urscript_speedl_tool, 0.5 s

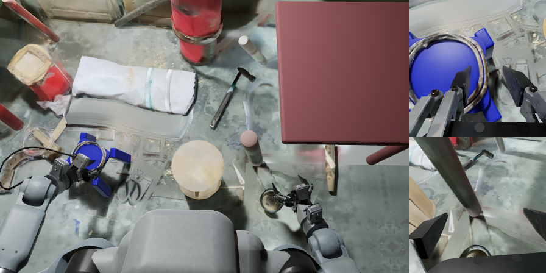R 283 1267 229, -24 57 78, 96 2 29, 101. L -428 1296 294, 34 81 47, 85 -5 -52, 43. Camera 1499, -1 95 30, 100 1 0

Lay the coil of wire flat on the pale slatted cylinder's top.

speedl(in_tool([0.000, 0.000, 0.000, 0.00, 0.00, 0.00]), a=5) # right
rq_move(0) # right
speedl(in_tool([-0.009, -0.004, 0.019, 0.00, 0.00, 0.00]), a=5) # left
rq_move(149) # left
